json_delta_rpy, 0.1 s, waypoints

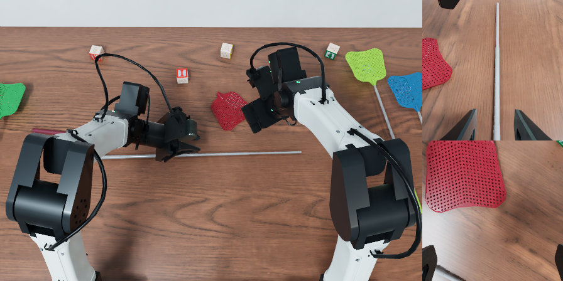R 440 -129 88, 35 21 -91, 51 -86 0, 90. L 358 41 74, 4 -84 -55, -100 -4 -1, 30. Camera 3 -16 893, 41 2 -91, 1 -100 -2

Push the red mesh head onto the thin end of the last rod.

{"right": {"position": {"x": 37.6, "y": 44.6, "z": 8.2}, "rotation": {"roll": -1.5, "pitch": -1.0, "yaw": -0.8}, "grip": 1.00}, "left": {"position": {"x": 0.2, "y": -0.2, "z": 0.2}, "rotation": {"roll": -0.1, "pitch": 0.2, "yaw": 0.2}}}
